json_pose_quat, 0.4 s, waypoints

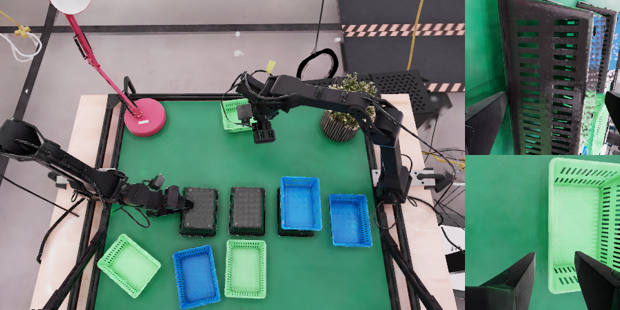R 212 -40 115, 19 27 -94, 96 15 24, 30. L -55 175 52, -2 -82 -58, -1 -58 82, 76. Camera -310 -11 1049, 40 4 -92, 2 -100 -3
{"right": {"position": [0.212, -0.040, 0.115], "rotation": [0.012, -0.631, -0.757, -0.168], "gripper": 0.030}, "left": {"position": [-0.055, 0.175, 0.052], "rotation": [0.461, 0.888, -0.009, -0.005], "gripper": 0.076}}

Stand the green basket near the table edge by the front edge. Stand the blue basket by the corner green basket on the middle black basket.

{"right": {"gripper": 0.032}, "left": {"position": [-0.062, 0.197, 0.101], "rotation": [0.444, 0.896, -0.006, -0.010], "gripper": 0.065}}
